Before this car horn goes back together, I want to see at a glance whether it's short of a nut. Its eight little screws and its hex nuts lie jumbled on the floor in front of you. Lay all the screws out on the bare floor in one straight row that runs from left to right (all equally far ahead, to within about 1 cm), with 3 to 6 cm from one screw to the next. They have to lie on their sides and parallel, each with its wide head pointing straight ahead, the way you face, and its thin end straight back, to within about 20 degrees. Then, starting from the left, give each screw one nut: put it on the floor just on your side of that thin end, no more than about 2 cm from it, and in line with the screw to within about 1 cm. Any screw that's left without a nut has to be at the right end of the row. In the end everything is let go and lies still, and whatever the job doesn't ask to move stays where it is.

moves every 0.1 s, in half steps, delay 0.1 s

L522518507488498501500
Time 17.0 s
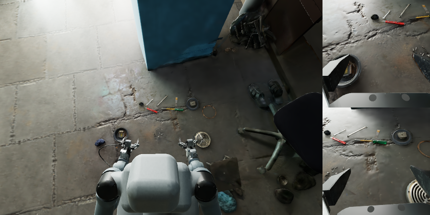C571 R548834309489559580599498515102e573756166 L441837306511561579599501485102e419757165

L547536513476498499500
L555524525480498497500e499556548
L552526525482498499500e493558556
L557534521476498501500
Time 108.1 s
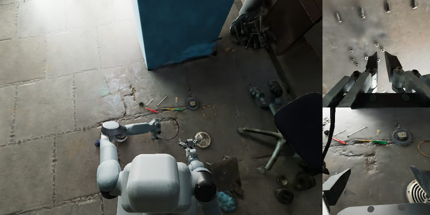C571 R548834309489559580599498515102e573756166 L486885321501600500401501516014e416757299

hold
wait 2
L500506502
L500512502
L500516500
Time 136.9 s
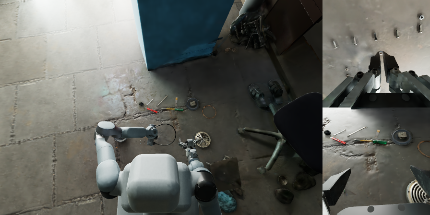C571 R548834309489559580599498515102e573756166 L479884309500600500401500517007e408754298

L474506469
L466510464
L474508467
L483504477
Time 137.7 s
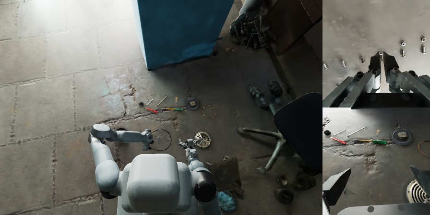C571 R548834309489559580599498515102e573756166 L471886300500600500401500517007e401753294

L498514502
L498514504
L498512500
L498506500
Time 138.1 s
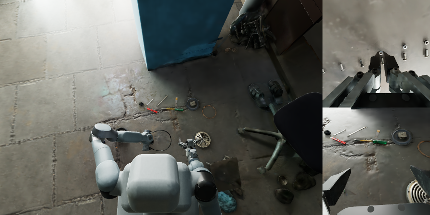C571 R548834309489559580599498515102e573756166 L471889300500600500401500517007e403754295

hold
hold
hold
L500500500500500500514
L500498500500500500508
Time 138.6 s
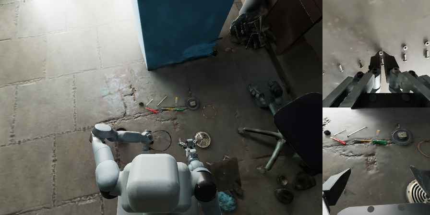C571 R548834309489559580599498515102e573756166 L471889300500600500401500517008e403754295

L500482500
L500468500
L521470523
L547482543
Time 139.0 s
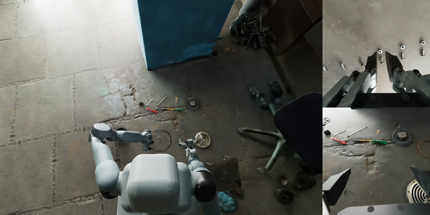C571 R548834309489559580599498515102e573756166 L471886300500600499401500517015e403753296

L553488553
L547492553
L545494556
L547494553e550496525
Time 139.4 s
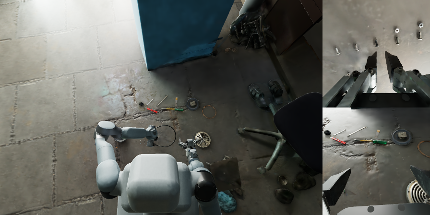C571 R548834309489559580599498515102e573756166 L481884308500600499402500517015e410753299

L545498556e551496523
L543502554
L541504550
L524502533
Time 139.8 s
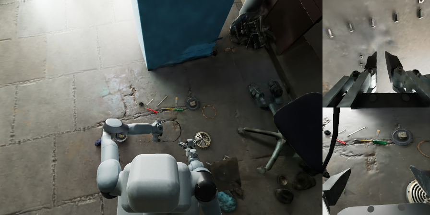C571 R548834309489559580599498515102e573756166 L491884317500600500402500518015e420753303

L520502527
L519502525
L525502525
L517502519e516514493
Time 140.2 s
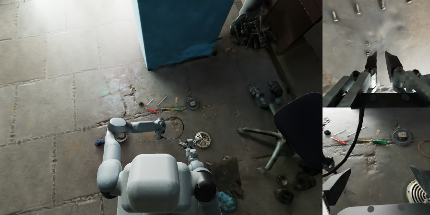C571 R548834309489559580599498515102e573756166 L496884323500600500402500517015e426754304

L515502515e510516491
L513502509
L513502511
L511502511
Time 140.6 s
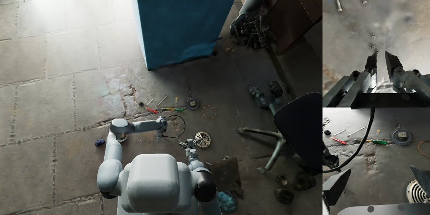C571 R548834309489559580599498515102e573756166 L498885326500600500401500517015e429756303

L511502511
L508502508
L504500502e499512490
Le495512490
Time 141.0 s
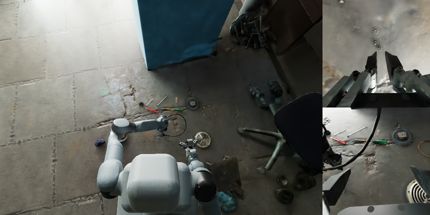C571 R548834309489559580599498515102e573756166 L500885328500600500402500517015e431757303

hold
hold
hold
L498506500
L498512500
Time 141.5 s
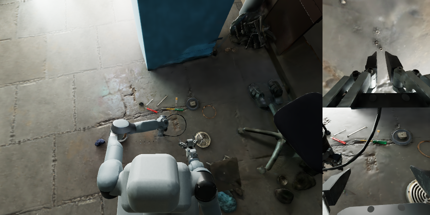C571 R548834309489559580599498515102e573756166 L500885327500600500401500517015e431758302

L500516500
L502516498
L500518498
L498514498
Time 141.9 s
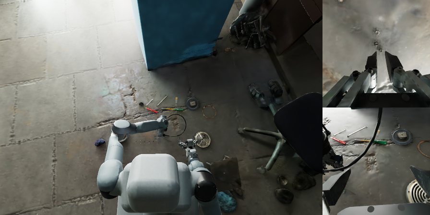C571 R548834309489559580599498515102e573756166 L500888328500600500401500517015e432759301

L498506498e497514490
Le497512490
hold
hold
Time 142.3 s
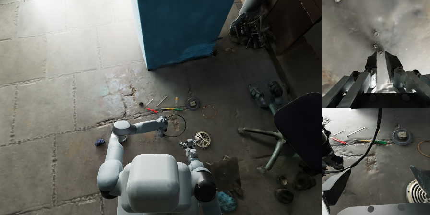C571 R548834309489559580599498515102e573756166 L500889327500600500401500517015e432761300

hold
L500502500500500500495
L500502500500500500495
L500502500500500500495
L502502500500500500495
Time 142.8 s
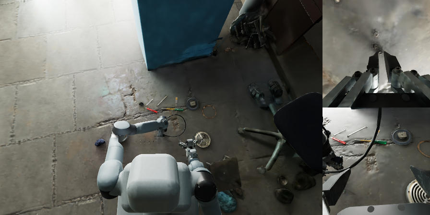C571 R548834309489559580599498515102e573756166 L500889327500600500401500517010e432761300

L502502500500500500495
L502500500500500500495
L502500500500500500495
L502500500500500500495
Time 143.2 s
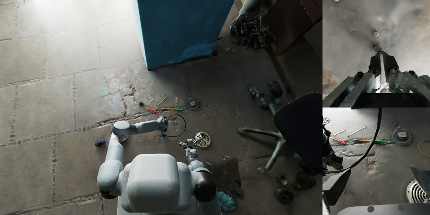C571 R548834309489559580599498515102e573756166 L500889327500600500401500517007e431761300

L500480500500500500507
L500460500
L485464481
L470480458
L456492436
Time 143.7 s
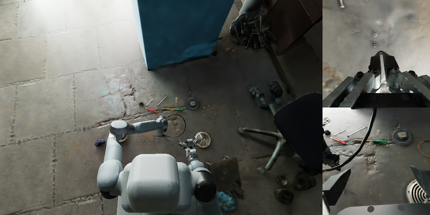C571 R548834309489559580599498515102e573756166 L498884325500600500401500516007e427759301

L475494455
L477498455
L467500450
L452504435
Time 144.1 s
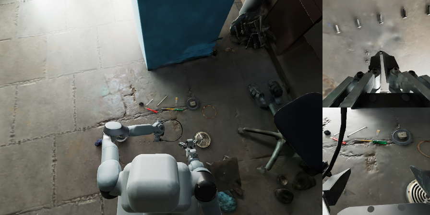C571 R548834309489559580599498515102e573756166 L492883316500600501401500516007e418759298

L474502457
L482504463
L476506465
L470508458
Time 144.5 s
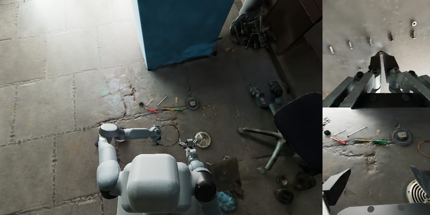C571 R548834309489559580599498515102e573756166 L486884307500600500401500517007e412759296

L478506467
L485504475
L487504479
L489502483
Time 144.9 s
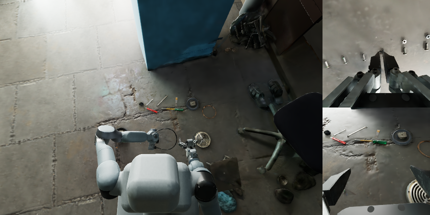C571 R548834309489559580599498515102e573756166 L482886301500600500401500517007e408759293

L494508492
L496512498
L496516500
L498516500e510498505
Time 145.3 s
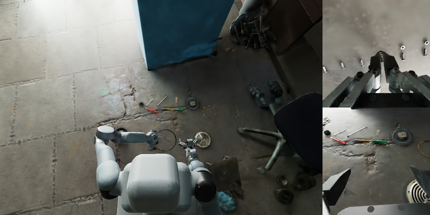C571 R548834309489559580599498515102e573756166 L481887300500600500401500517007e407760292

L498512500e508496508
L496504504
L496500506
L498498504
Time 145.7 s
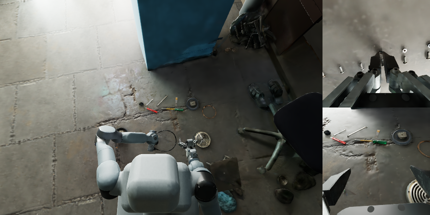C571 R548834309489559580599498515102e573756166 L481889299500600500401500517007e408760293

L498498504
hold
hold
hold
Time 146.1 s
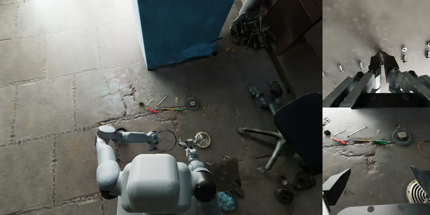C571 R548834309489559580599498515102e573756166 L481889299500600500401500517007e408760293

L498498500500500500514
L500498500500500500508
L500482500
L500468500
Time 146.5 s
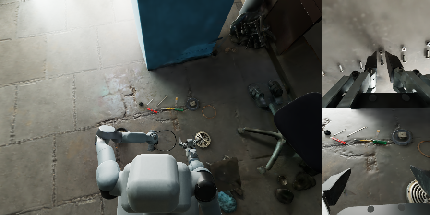C571 R548834309489559580599498515102e573756166 L481889299500600500401500517015e409760294

L523470523
L547480543
L549488547
L543496548
